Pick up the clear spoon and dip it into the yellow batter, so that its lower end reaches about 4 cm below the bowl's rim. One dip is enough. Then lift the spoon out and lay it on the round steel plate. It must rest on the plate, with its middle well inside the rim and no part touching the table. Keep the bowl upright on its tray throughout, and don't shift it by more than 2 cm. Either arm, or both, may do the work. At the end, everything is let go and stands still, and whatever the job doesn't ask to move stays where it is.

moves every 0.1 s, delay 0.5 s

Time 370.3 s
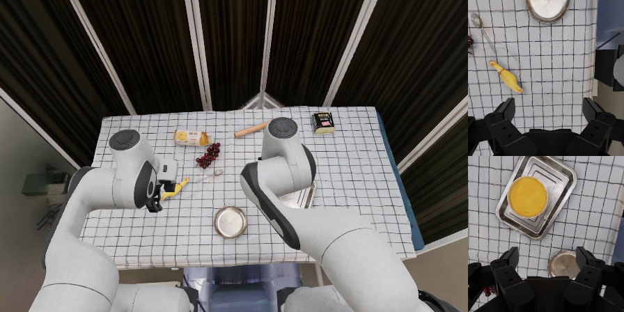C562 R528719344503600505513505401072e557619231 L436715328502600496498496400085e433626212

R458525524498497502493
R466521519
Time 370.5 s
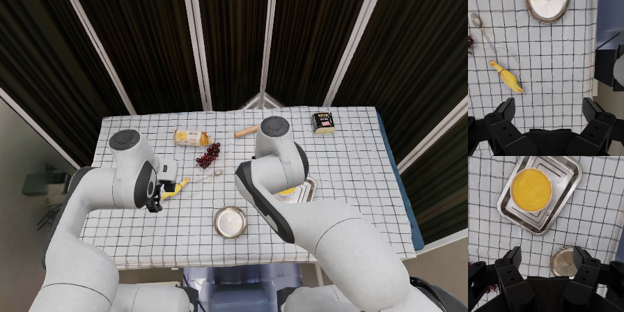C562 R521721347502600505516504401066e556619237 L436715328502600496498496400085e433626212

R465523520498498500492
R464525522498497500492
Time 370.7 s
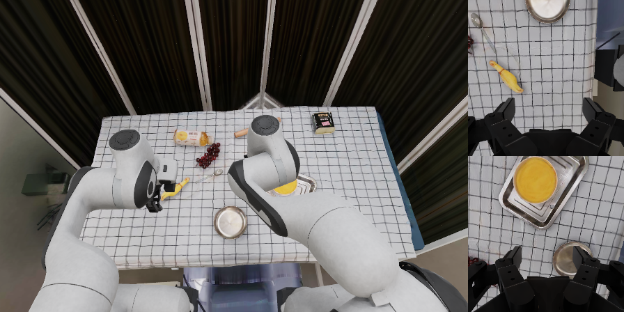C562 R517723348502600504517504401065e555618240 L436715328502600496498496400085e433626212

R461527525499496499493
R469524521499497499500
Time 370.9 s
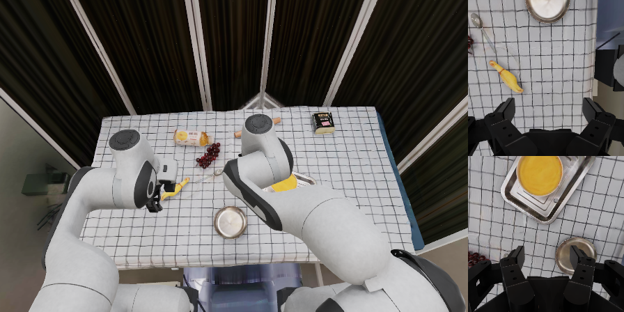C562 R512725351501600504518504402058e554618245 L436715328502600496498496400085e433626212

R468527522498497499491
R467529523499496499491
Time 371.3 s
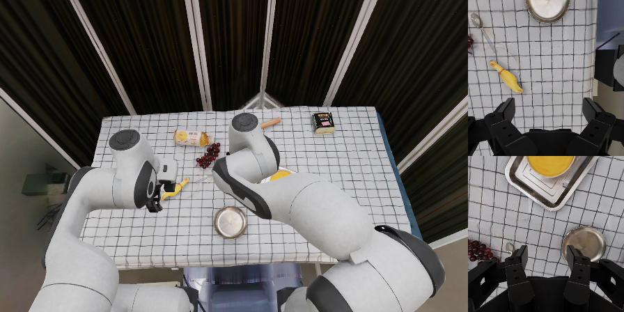C562 R501730355499600503522503402050e551619256 L436715328502600496498496400085e433626212

R468529520499496499490
R468531522499496499490
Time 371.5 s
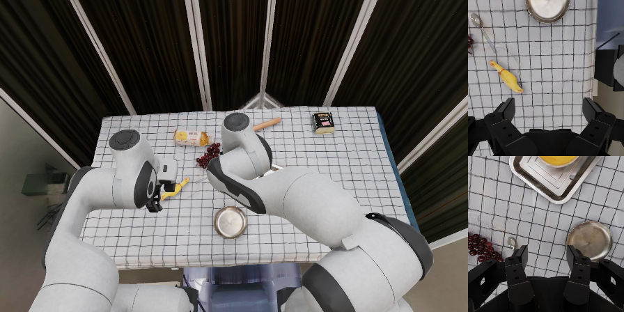C562 R497733357499600502523503403049e550620260 L436715328502600496498496400085e433626212

R465534524500495499491
R470529520499496499500
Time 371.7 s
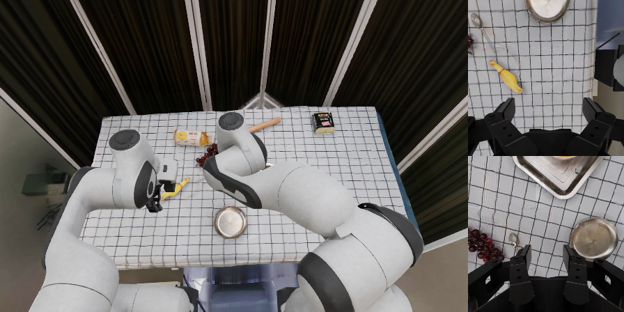C562 R493735359499600502525502403041e549621265 L436715328502600496498496400085e433626212

R469532520499496499500
R469535520499495499500
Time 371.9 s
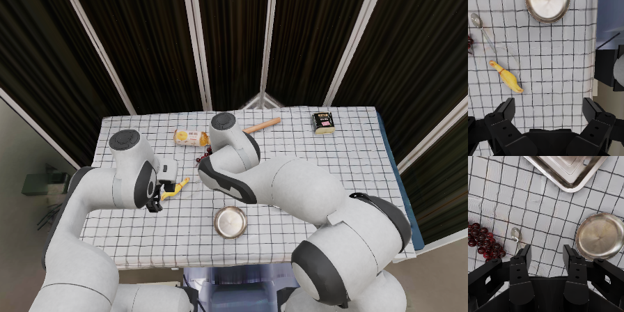C562 R488739361499600501527502404040e547623270 L436715328502600496498496400085e433626212

R467538522500495499500
R473533518500496499500
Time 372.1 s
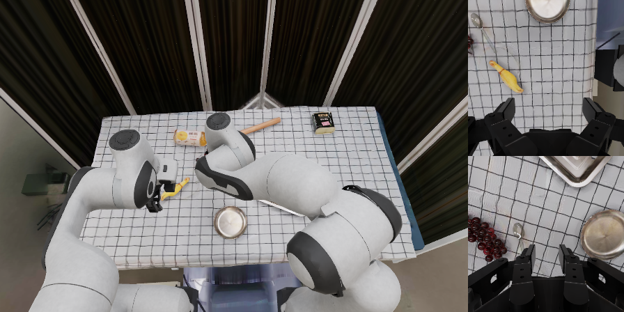C562 R485742363499600501530502404031e546625275 L436715328502600496498496400085e433626212

R474536518500496499500
R477536518500496499500
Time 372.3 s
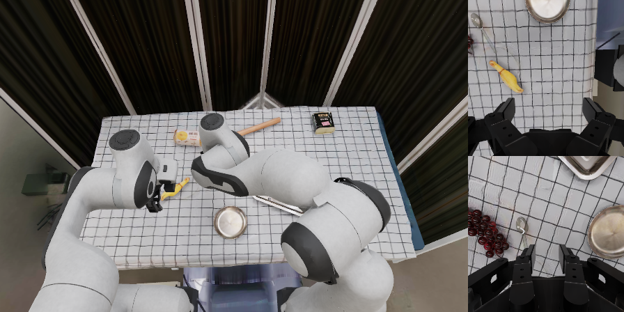C562 R480745365499600501532501405031e544627279 L436715328502600496498496400085e433626212

R478536518500496499500
R480534517500497499500
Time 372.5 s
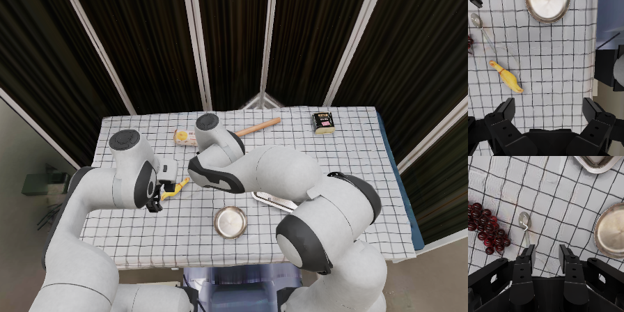C562 R476749366499600500534501406031e542630284 L436715328502600496498496400085e433626212

R484529515
R487526514
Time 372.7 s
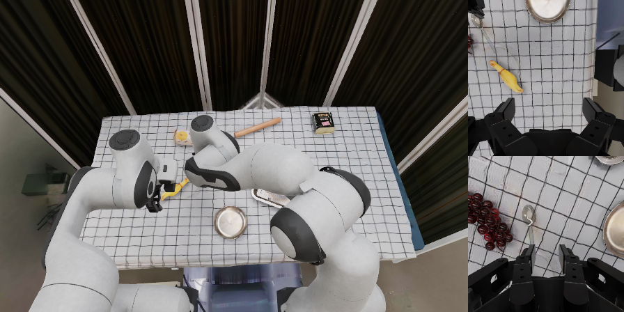C562 R472753368499600500537500407031e540633288 L436715328502600496498496400085e433626212

R490522512
R492519511
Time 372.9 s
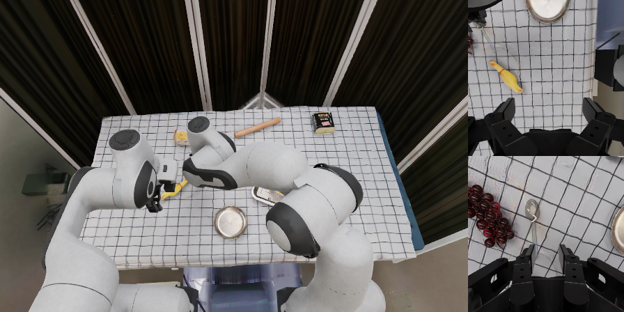C562 R469757369499600499539500408031e538636291 L436715328502600496498496400085e433626212

R493518510
R494517509
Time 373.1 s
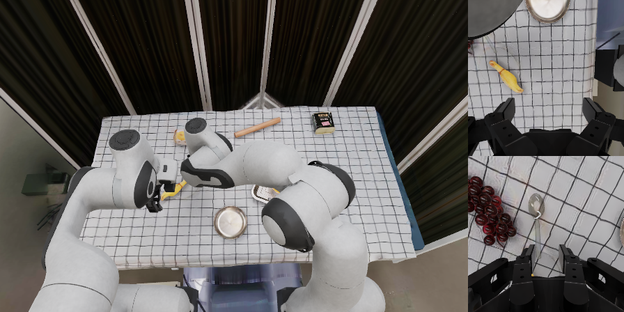C562 R466761370499600499540499409031e536639295 L436715328502600496498496400085e433626212

R494517509
R494518509
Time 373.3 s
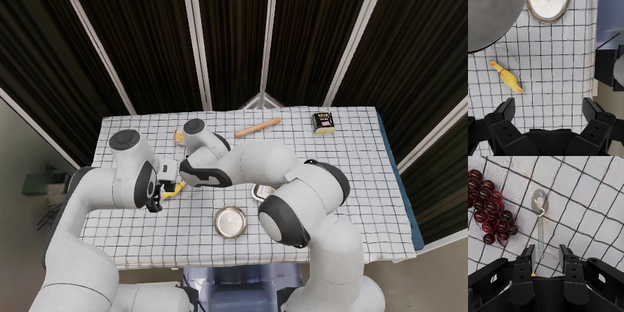C562 R465764371499600498541499409031e535642297 L436715328502600496498496400085e433626212

R495516509
R496514508
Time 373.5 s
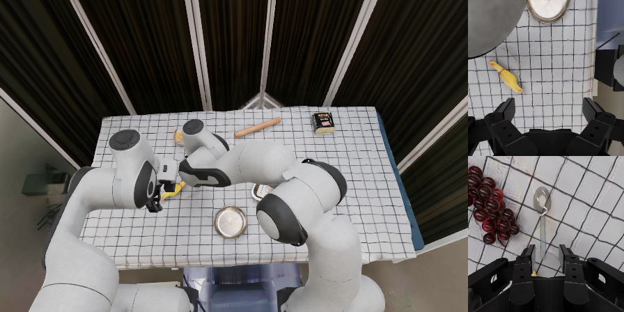C562 R464766372499600498541499409031e534643298 L436715328502600496498496400085e433626212

R497512507
R498510507
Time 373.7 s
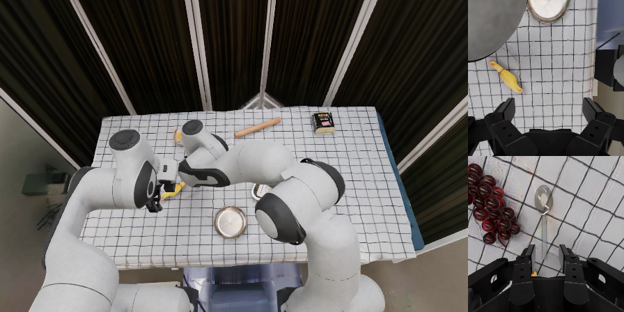C562 R463767372499600498541499409031e533644298 L436715328502600496498496400085e433626212

R498509506
R498508506
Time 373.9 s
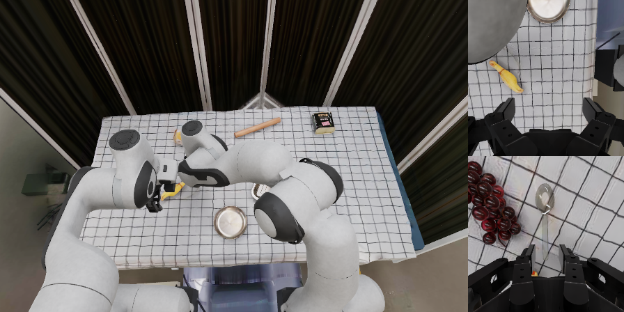C562 R462768372499600498541499409031e533645299 L436715328502600496498496400085e433626212

R498508506
R499509506
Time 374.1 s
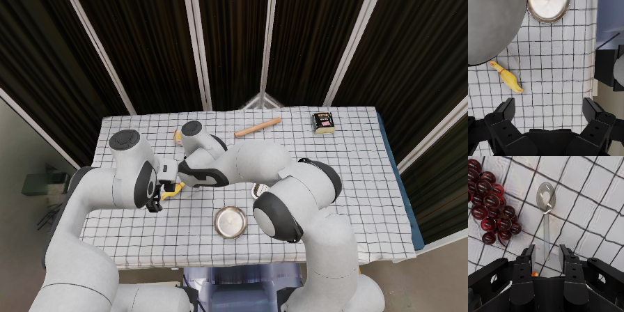C562 R462769373499600498541499409031e533645300 L436715328502600496498496400085e433626212

R499509506
R499509506
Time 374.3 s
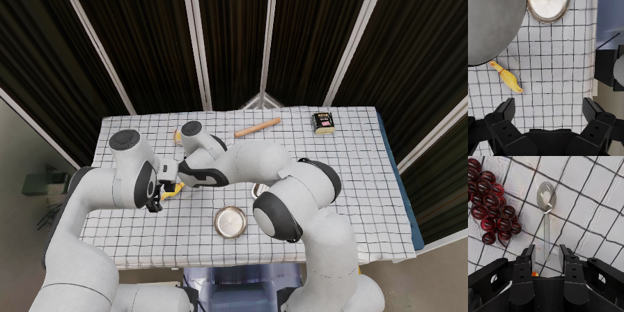C562 R462769373499600498541499409031e533646300 L436715328502600496498496400085e433626212

R499509506
R499509506
R498508505
R498506504
R498503502
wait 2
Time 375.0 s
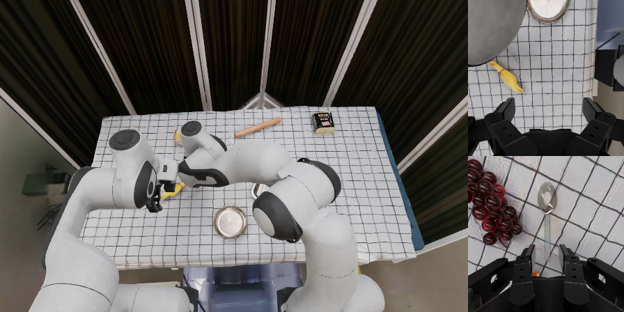C562 R462769373500600499541499409031e532646300 L436715328502600496498496400085e433626212

R501498500
R502498499
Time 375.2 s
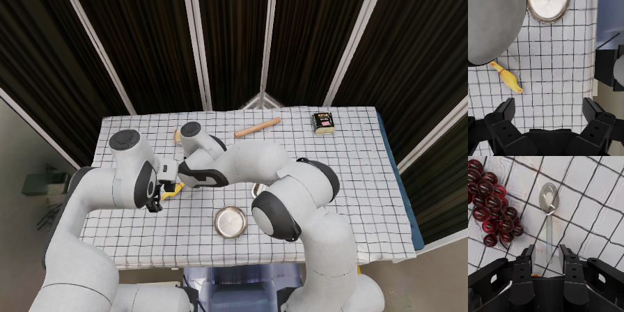C562 R462771374500600499541499409031e532647301 L436715328502600496498496400085e433626212

R502498499
R502498499
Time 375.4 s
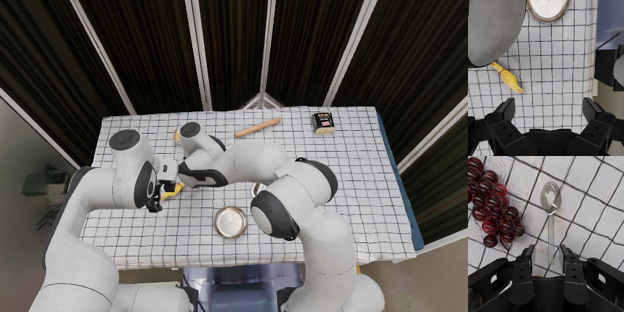C562 R461772374500600499541499409031e531648301 L436715328502600496498496400085e433626212

R502498499
R501498499
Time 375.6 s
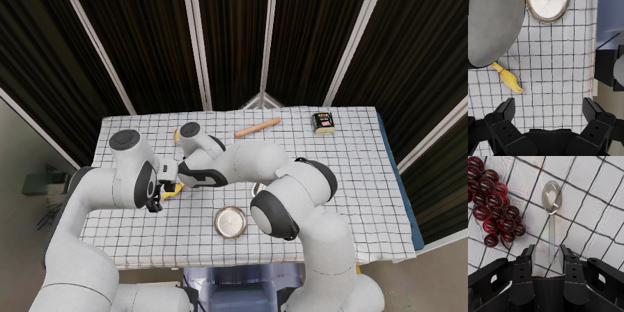C562 R461772375500600499541499409031e531648301 L436715328502600496498496400085e433626212

R501498499
R501498498
R501498498
R501500497
R500503495500499500500
R500504494
R500506493
R500508492
R501507493
R502508493
R502509493500499500500
R503508493
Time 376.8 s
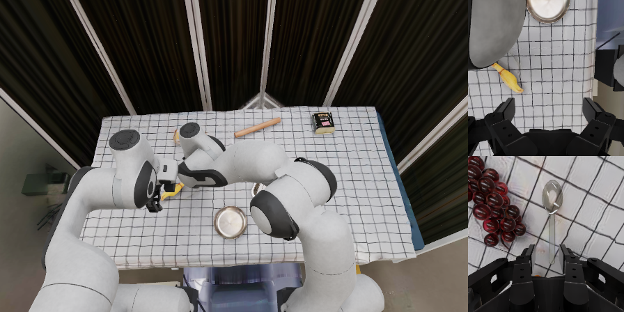C562 R461772374500600500541500409031e531648301 L436715328502600496498496400085e433626212

R503508493
R503509494
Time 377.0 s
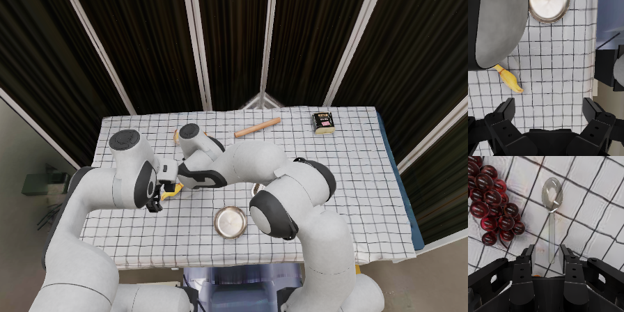C562 R460773374500600500541500409031e531649302 L436715328502600496498496400085e433626212

R504508494
R504508494
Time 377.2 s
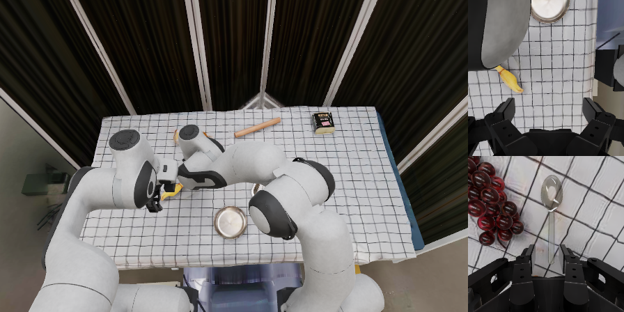C562 R460774374500600499542499409031e530649302 L436715328502600496498496400085e433626212

R504509494
R503509495
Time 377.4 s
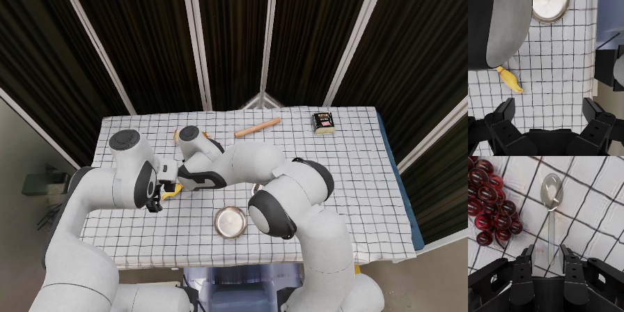C562 R460776373500600500542500409031e530650302 L436715328502600496498496400085e433626212

R503509495
R503508495
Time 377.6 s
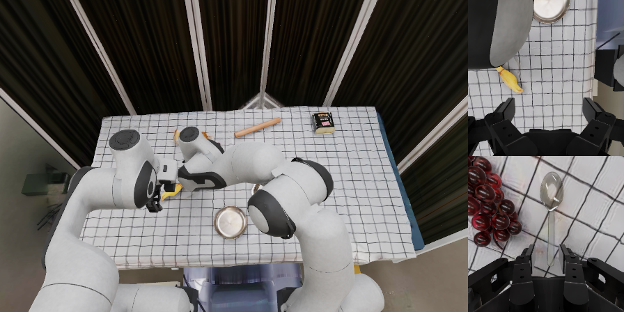C562 R460777373500600499542500409031e530650303 L436715328502600496498496400085e433626212

R503508495
R503507496
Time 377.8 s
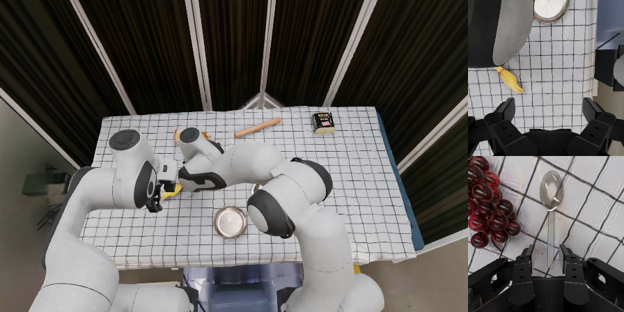C562 R460778373500600499542499409031e530651303 L436715328502600496498496400085e433626212

R503507496
R503509496
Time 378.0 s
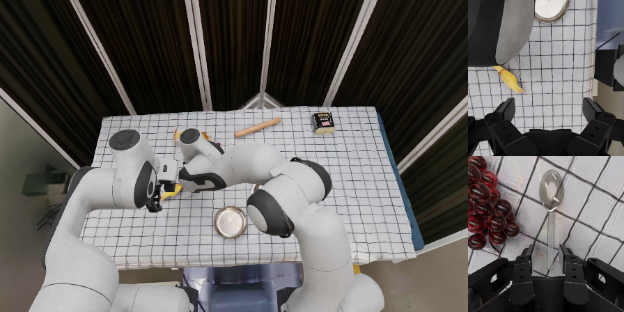C562 R460780373500600499542499409031e529651303 L436715328502600496498496400085e433626212

R503511496
R503513496
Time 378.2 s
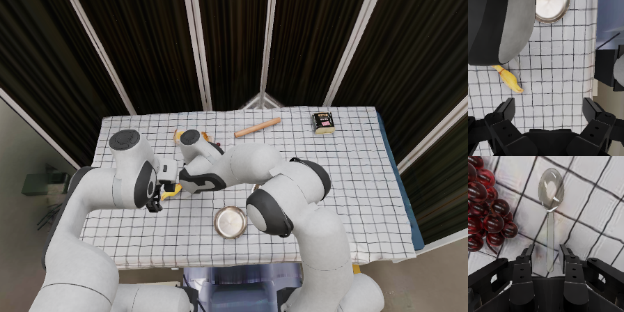C562 R460781373500600499542499409031e529652304 L436715328502600496498496400085e433626212

R500500500
hold
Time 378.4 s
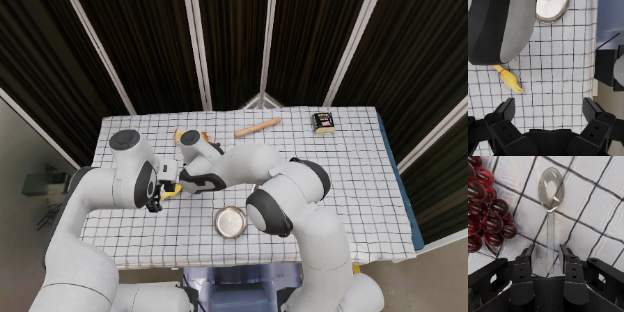C562 R460781373500600500542500409031e529652304 L436715328502600496498496400085e433626212

R500499500
hold
R500499500500500500469
R500499500500500500469
R500499500500500500470
R501501499500500500485
R501501499500500500492
R501501499500500500492
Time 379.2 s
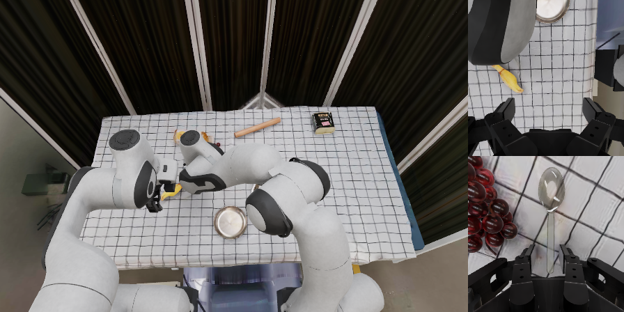C562 R460781373500600500542500409030e529652304 L436715328502600496498496400085e433626212

R501501499500500500492
R501501499
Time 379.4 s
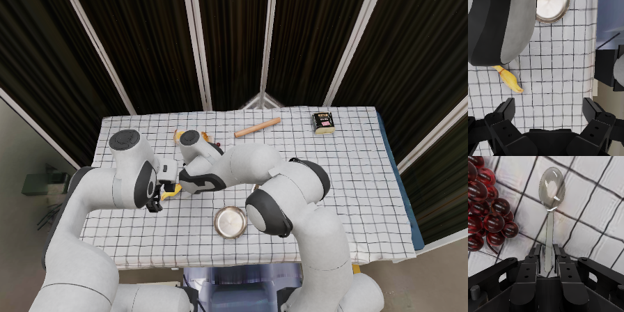C562 R460781373500600500542500409011e529652304 L436715328502600496498496400085e433626212

R501501499
R501501499
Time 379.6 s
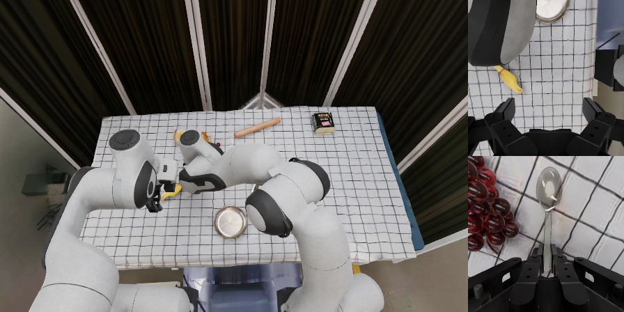C562 R460781373500600500542500409008e529652304 L436715328502600496498496400085e433626212

R501501499
R501501499
R501501499
R501501499
R501501498
R501501498
R501501498
R501501498
R501501498
R502488498
R502475498
R510454496498500504492
R518433493496500508492
R534422486493500513492
R533436483493500510492
R544441477492499512492
R544454472492499511492
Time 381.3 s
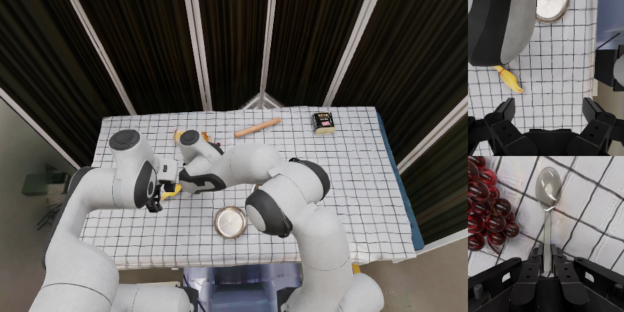C562 R459780374500600501542501409008e529652303 L436715328502600496498496400085e433626212

R543461469492498512492
R545464470493498511492
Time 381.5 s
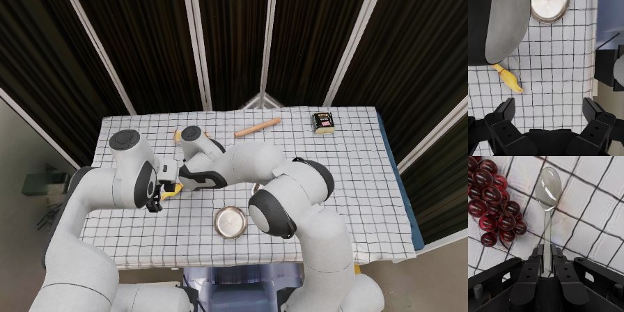C562 R460773375496600500542502409008e532648302 L436715328502600496498496400085e433626212

R534471473495498508492
R534473473495498508492
